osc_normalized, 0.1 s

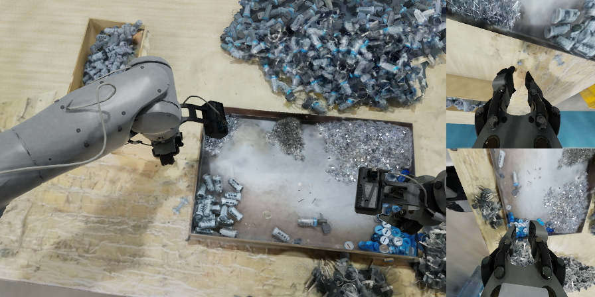R 399 -243 133, 3 34 -94, 100 -10 0, 26. L 486 163 55, 0 0 -100, -96 -29 0, 19. Camera 194 18 890, 35 4 -94, 12 -99 0

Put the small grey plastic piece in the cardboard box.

[0.000, 0.000, 0.000, 0.000, 0.000, 0.000, 0.55, -0.005, -0.004, -0.057, -0.002, 0.003, 0.000, 0.67]
